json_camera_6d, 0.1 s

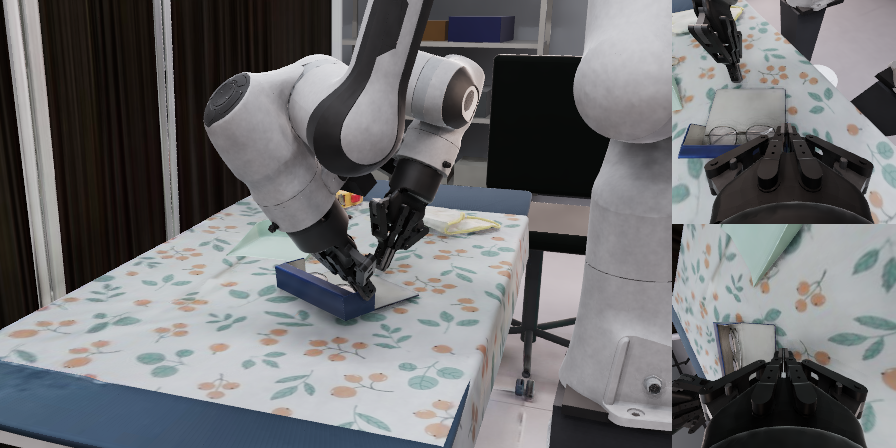R 73 53 1168, -40 92 -5, 68 33 66, 1. L 35 82 997, 47 67 58, 62 22 -75, 3. Camera 406, 0 -96 -28
{"right": {"position": [0.073, 0.053, 1.168], "rotation": [-0.619, -0.222, 0.754, 0.679, 0.332, 0.655], "gripper": 0.001}, "left": {"position": [0.035, 0.082, 0.997], "rotation": [0.627, -0.713, 0.314, 0.622, 0.215, -0.753], "gripper": 0.003}}

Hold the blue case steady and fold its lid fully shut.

{"right": {"position": [0.073, 0.053, 1.168], "rotation": [-0.619, -0.222, 0.754, 0.679, 0.332, 0.655], "gripper": 0.000}, "left": {"position": [0.030, 0.079, 0.991], "rotation": [0.574, -0.782, 0.244, 0.617, 0.217, -0.757], "gripper": 0.000}}
